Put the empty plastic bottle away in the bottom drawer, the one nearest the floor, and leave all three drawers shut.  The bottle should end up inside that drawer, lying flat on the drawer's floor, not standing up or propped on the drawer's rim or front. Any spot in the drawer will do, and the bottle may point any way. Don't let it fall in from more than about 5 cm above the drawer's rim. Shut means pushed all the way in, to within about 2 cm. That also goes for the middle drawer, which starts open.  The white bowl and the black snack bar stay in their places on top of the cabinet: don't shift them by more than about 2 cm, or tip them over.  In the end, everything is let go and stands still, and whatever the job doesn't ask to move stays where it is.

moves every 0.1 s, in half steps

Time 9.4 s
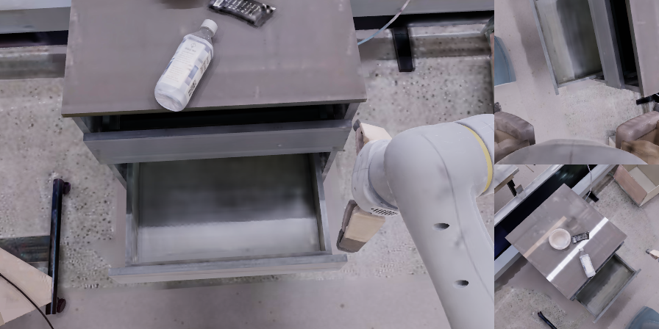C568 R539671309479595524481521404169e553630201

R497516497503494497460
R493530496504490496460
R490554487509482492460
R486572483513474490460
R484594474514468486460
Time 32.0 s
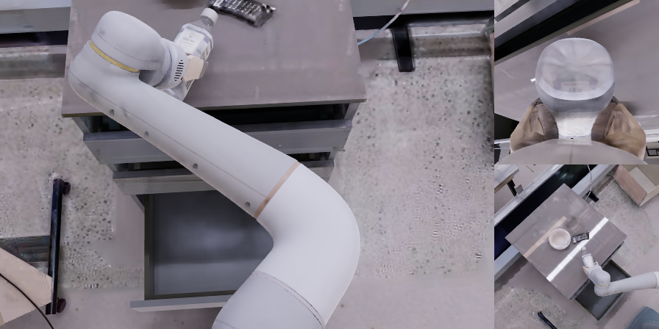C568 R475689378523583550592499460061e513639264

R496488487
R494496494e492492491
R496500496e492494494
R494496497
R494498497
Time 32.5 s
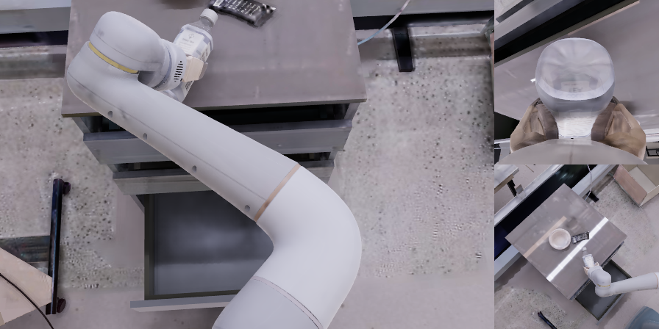C568 R475689377523583550592499460061e514638262

R496498498
R496498498
R496500498
R496500498
R496498498
R494498497
R496500498
R496500498
R496498498
R496498498
R496500498
R496500498
R496498498
R496498498
R496500498
R496500498
R496498498
R496498498
R496500498
R496500498
R499498482
R501498466
R508494439500496500490
R516492418
R521486392501494501490
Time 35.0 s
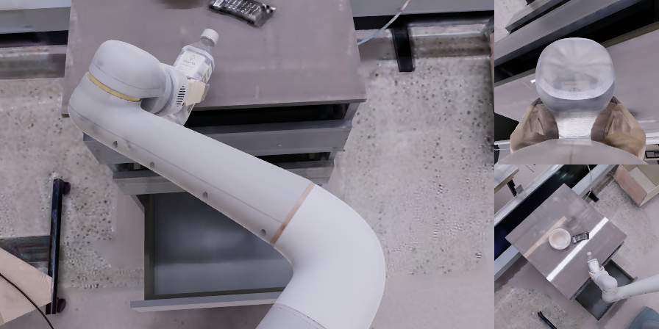C568 R476689363522584550592499462060e521634254

R523486376501492501490
R526486368501492501490
R526490368503494500490
R527516375503494500490
R527542383501492501490
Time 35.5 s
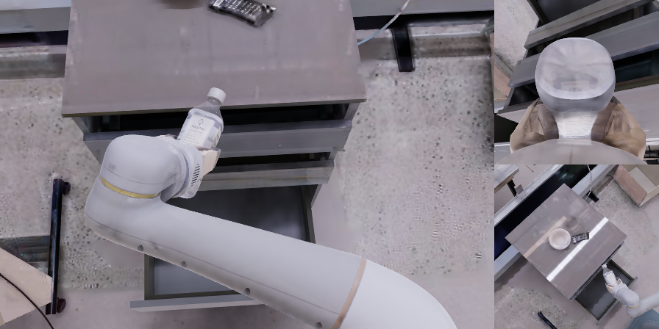C568 R481692332518584551595499468060e537629232

R529580414500492500490
R527604441501494499490
R522624471
R519626491500496497490
R516634499
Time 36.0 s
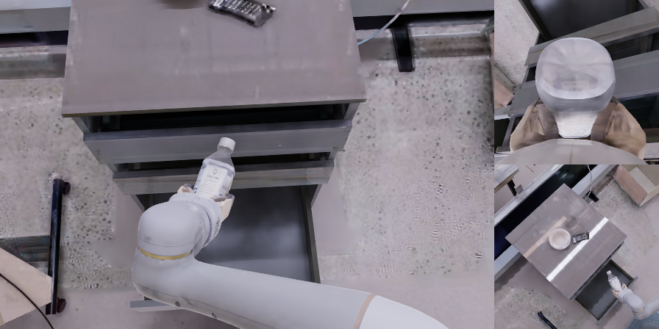C568 R486720322516583553596500471060e540628225

R516636499499496499490
R516638499
R518636499497496497490
R514638498497494497490
R514640498497494497490
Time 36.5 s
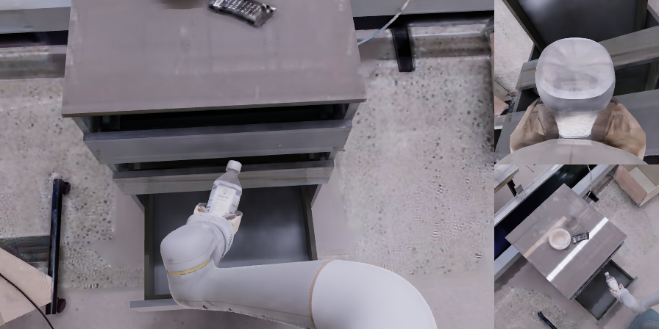C568 R489754323514583554597501474060e532632241

R514642498496496496490
R513642496496496496490
R510644493497494497490
R513644493496494498490
R519646493494496497490
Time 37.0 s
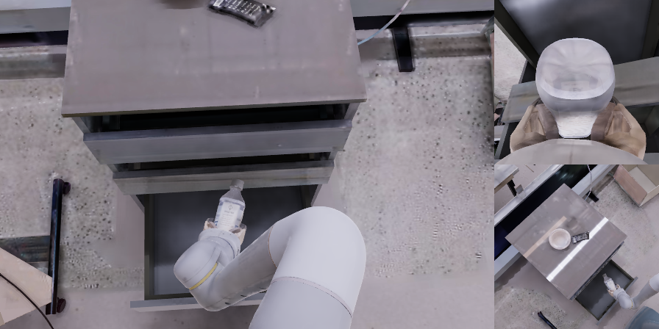C568 R491787324512583555597501478060e519645267

R521644493496498496490
R519644493497498497490
R519644493496498498490
R520644492496498498490
R519640493
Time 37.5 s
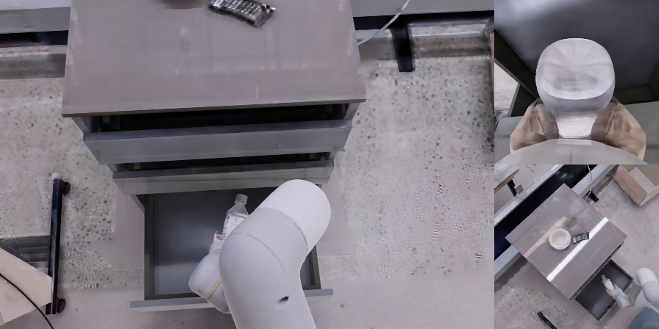C568 R494818325511583555598501480060e513670290

R517634492
R516626493496500498490
R514618495
R513614496
R511610495
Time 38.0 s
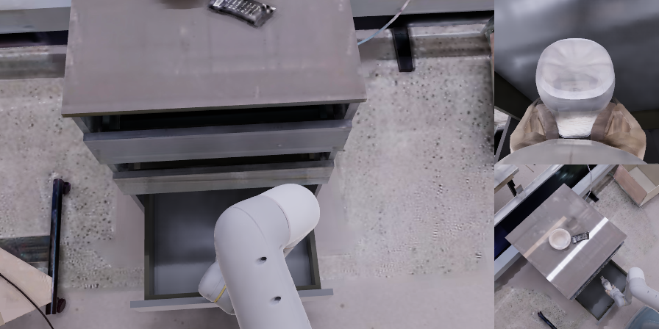C568 R496850326511583554598500481060e511702304

R511608495
R510590496
R509574495
R504554496
R502542496
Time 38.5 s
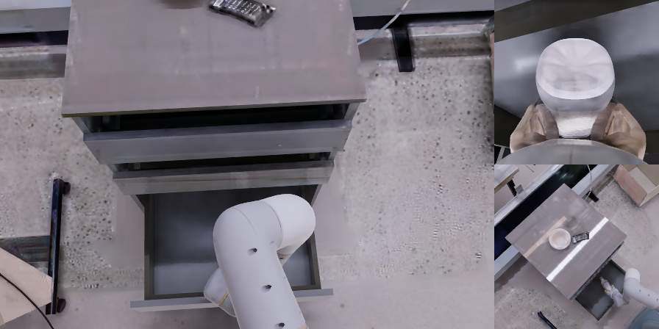C568 R498868326511584554598499480060e510721307

R500532497
R497530497
R497518497
R497506497
hold
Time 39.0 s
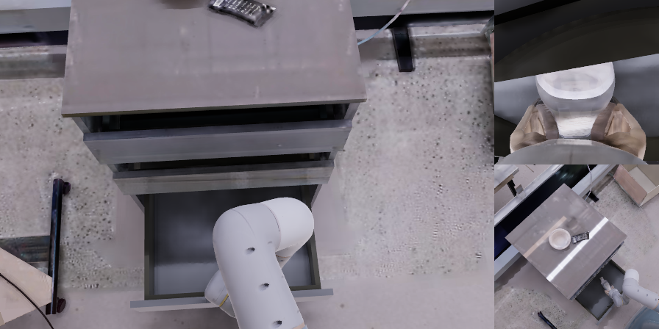C568 R499873325512584553598499480060e510726307

hold
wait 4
R499500501500498500539
R499500501500498500539
R500500500501500499532
R500500500500500500512
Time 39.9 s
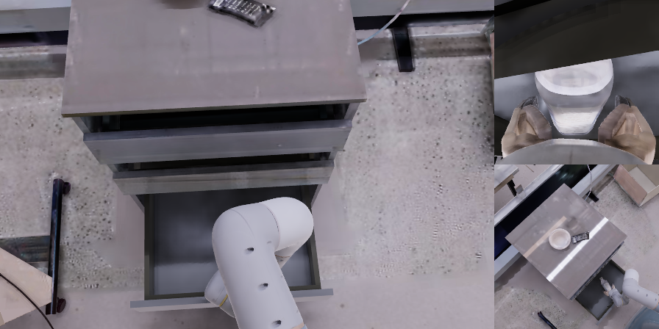C568 R498873326511584554598499481097e510725308

hold
hold
hold
R502484496
R502470493
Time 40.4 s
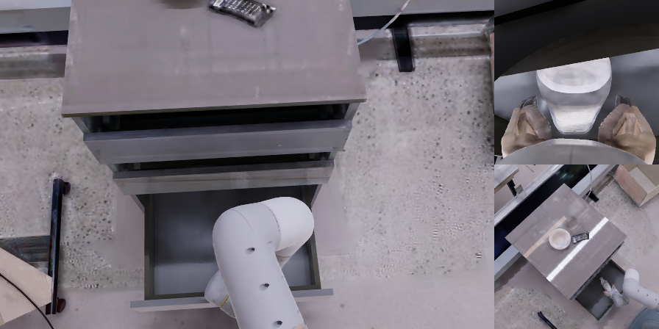C568 R498871325511584553598500481097e510723307

R502442487
R502422484
R502404482
R503398477
R507408458500496500500
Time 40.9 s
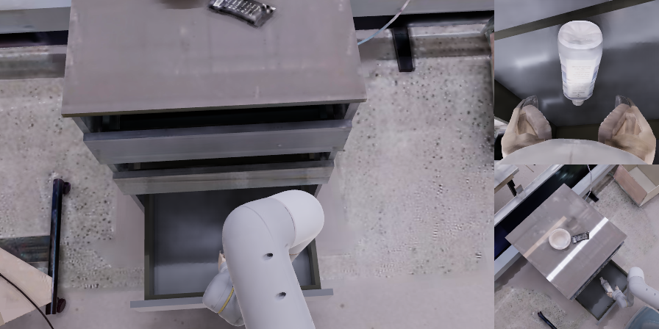C568 R499854319511584553598499481097e514708305

R511418439497492500500
R519450416494488500500
R522472404494484500500
R524494392493482501500
R525500390493482501500
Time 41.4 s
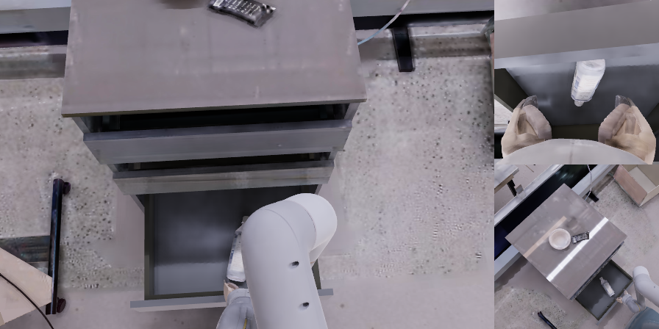C568 R503842296504586550600499495097e521702301

R529514389492482500500
R527524392492482500500
R520558428493488498500
R511586465494494500500
R510592493
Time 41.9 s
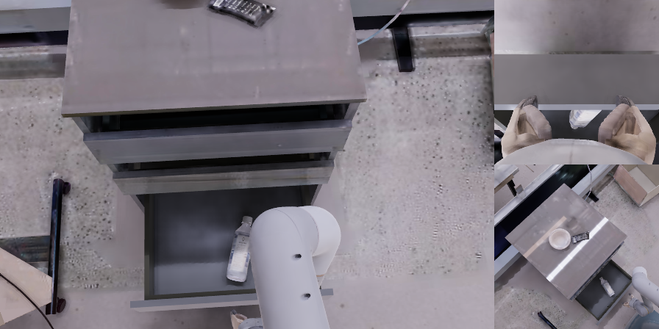C568 R507854280497588547600500506097e525719303

R507586502
R504564504
R501544501
R500522500
R501508499
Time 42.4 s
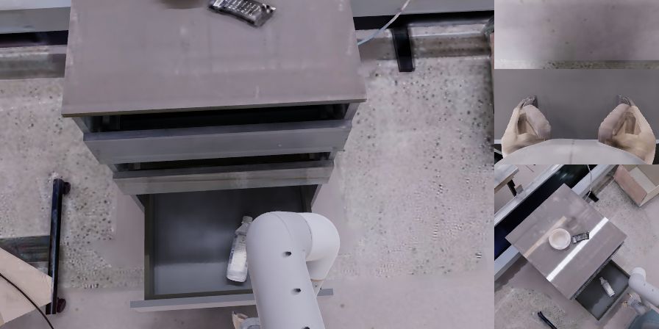C568 R508865281498589546600499506097e525731304

hold
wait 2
R500502514
R498504527503500500500
R496500545
R497502549504500499500
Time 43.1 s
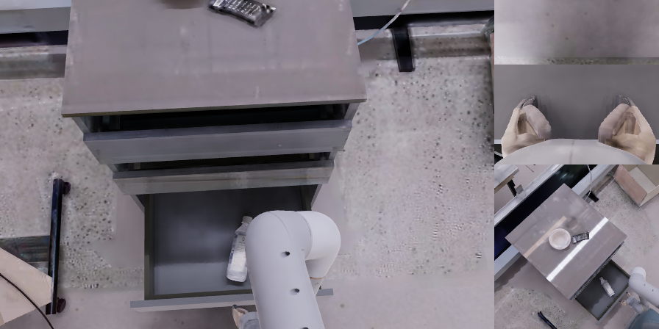C568 R508867285498589546600499506097e524729304

R496498571507500499500
R494494592508500500500
R493492603511500500500
R493490603511500500500
R492492602511500500500
